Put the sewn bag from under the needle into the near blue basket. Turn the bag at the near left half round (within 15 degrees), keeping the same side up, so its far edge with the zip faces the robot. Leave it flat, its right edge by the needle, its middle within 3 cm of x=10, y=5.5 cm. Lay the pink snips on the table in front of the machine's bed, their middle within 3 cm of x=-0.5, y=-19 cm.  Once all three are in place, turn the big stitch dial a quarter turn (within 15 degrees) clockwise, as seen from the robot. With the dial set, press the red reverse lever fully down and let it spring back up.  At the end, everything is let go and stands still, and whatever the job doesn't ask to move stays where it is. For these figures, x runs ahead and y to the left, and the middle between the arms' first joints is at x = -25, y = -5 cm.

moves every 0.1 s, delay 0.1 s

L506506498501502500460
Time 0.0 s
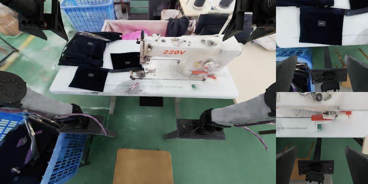C562 R589563340500587550600501497087 L416564347504587549600500492087

L512511497501504500460
L528524491503509500474
L541531487505513499495
L551539480505516498500
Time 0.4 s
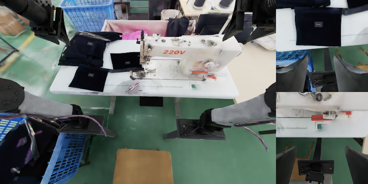C562 R589563340500587550600501497087 L422571346507587549599500485045

L553543480505516498500
L554546480505516498500
L553547480504516498500
L551548480504515498500
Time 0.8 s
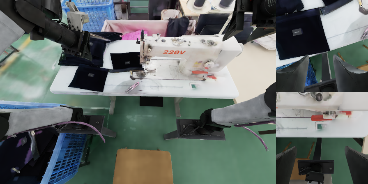C562 R589563340500587550600501497087 L442587341521583551593500462044

L551548481504515497500
L549547481503514497500
L547545481502514498500
L545543482502513498500
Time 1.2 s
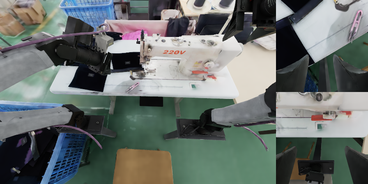C562 R589563340500587550600501497087 L460604335534580550582500443044

L544544484502513498500
L542546484501512499500
L540546483501512499500
L530535486500509499500
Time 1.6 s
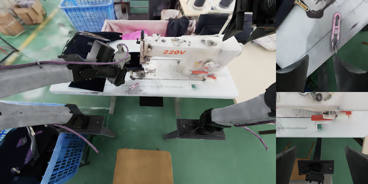C562 R589563340500587550600501497087 L477619331546576546571500429044

L520526489500507500500
L510513494500503500500
L505506496
L502502498
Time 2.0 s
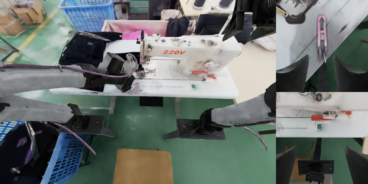C562 R589563340500587550600501497087 L484627327550575543565500424044

L502501499
L502502499
L502501499
L500502499
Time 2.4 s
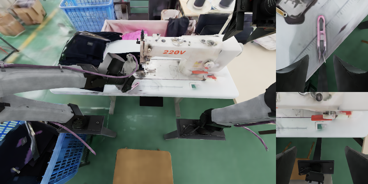C562 R589563340500587550600501497087 L484627327550575543565500424044

hold
L505509504
L511515508500498500500
L513522509
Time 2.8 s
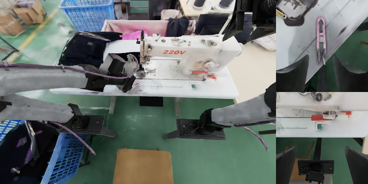C562 R589563340500587550600501497087 L486628328551575543565500424044

L513523509499497501500
L511518510
L510514510
L508505508
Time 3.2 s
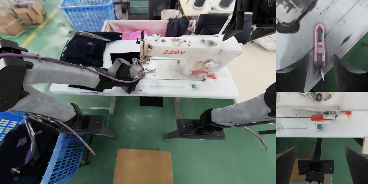C562 R589563340500587550600501497087 L489637331548576543567500425044

L506499506
L504498504
L504498504
L503498504
L504498504
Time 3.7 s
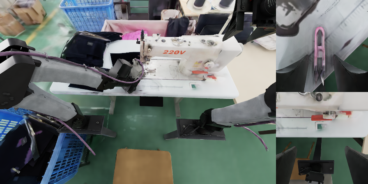C562 R589563340500587550600501497087 L490638332549575544567500426044

L503498503
L502498502
L501498501
L501498501
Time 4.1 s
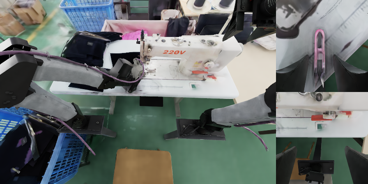C562 R589563340500587550600501497087 L491638332549576544567500426044

L501498501
L500498501
L500498501
L501498501
hold
L501498501
hold
L500499501500500500465
L500499501500500500465
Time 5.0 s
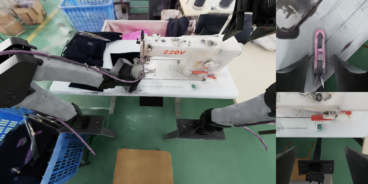C562 R589563340500587550600501497087 L491638332548576544567500426036

L500499500500500500481
L500500500500500500492
L500500500500500500492
L500499500500500500492
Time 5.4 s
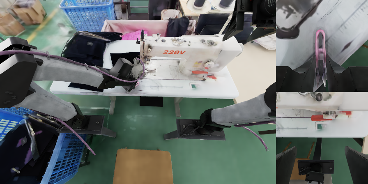C562 R589563340500587550600501497087 L491638332548576544567500426017

L501492501
L502485502
L504478503
L506472505503500497490
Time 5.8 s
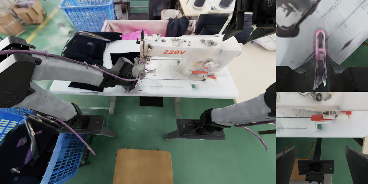C562 R589563340500587550600501497087 L491637332546578542567500426017

L506477505503500496490
L504485503503500497490
L501493501
L500494500
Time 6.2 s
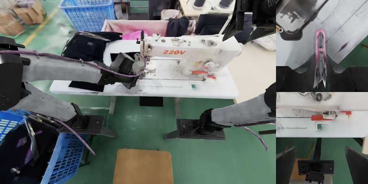C562 R589563340500587550600501497087 L492632333548576543567500426017

L501494500
L501494500
L501495500
L501497500
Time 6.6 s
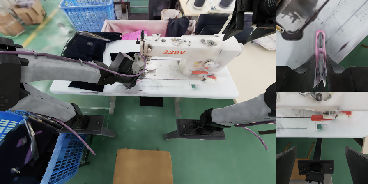C562 R589563340500587550600501497087 L492631333548576544567500426017

hold
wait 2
L506496496501502499490
L513492493501504498490
L532485489503508495490
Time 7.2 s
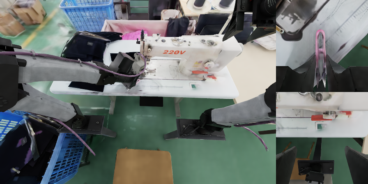C562 R589563340500587550600501497087 L493630332549575544566501425017

L547479488504511494490
L563487496502513497490
L570502506499513501490
L570516511497514505490
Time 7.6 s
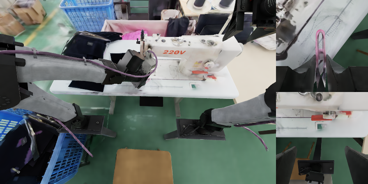C562 R589563340500587550600501497087 L510622330559570541557500418017

L569520509496516507490
L564519506497516505490
L559519503497515503490
L535530499497511503490
